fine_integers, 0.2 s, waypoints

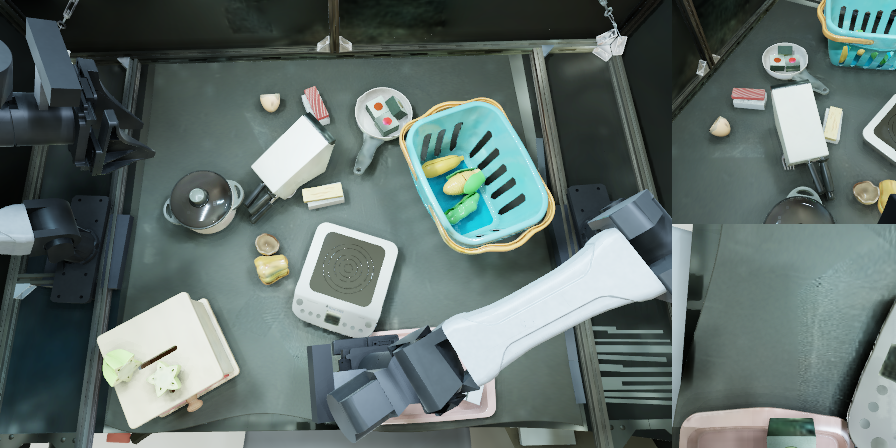R -221 -58 62, -4 34 -94, 100 8 -1, 51. L 96 272 252, 35 -72 -60, -90 -43 0, 47. Camera -184 0 768, 28 1 -96, -2 -100 -1
-22072,-5835,6196,-19429,-20980,-3250,5148,9600,27231,25224,20778,-13062,10336,4697

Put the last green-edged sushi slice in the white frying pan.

-21455,-6564,3007,-19540,-21410,-2903,5132,9580,27283,25252,20835,-13199,10280,4687
